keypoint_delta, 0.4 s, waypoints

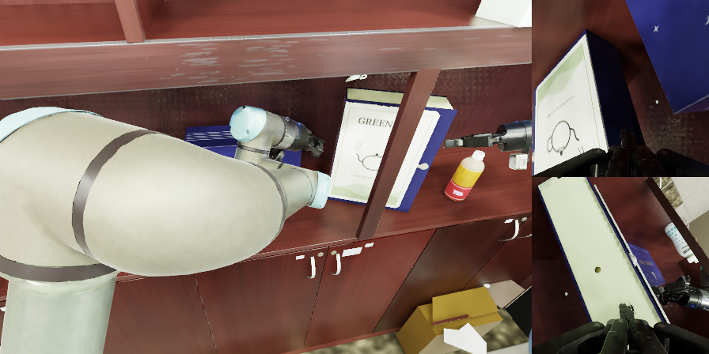R 526 427 664, -91 33 26, -39 -44 -81, 0. L 160 444 690, 65 50 56, -52 -25 82, 1. Camera 688, 0 64 77, 100 -1 0

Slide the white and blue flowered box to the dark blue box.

L513487583542494449528493453
